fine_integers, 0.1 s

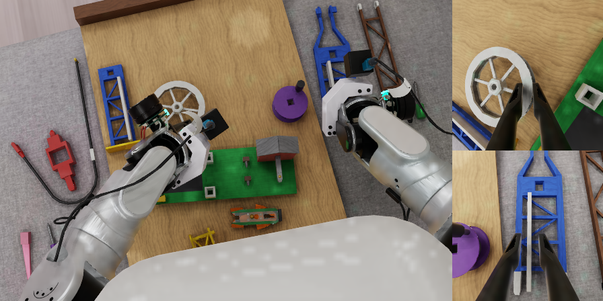R 368 -208 46, 62 -4 -79, -8 -100 -1, 17. L 354 37 51, 47 -32 -82, -86 -39 -34, 9. Camera 163 17 781, 19 -4 -98, -20 -98 0
36791,-20761,4557,29515,-1170,10242,1670,35404,3692,5146,-24304,17351,-9402,937

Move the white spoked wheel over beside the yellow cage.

36791,-20748,4556,29513,-1163,10230,1638,34045,4348,10051,-24599,16605,-9533,0
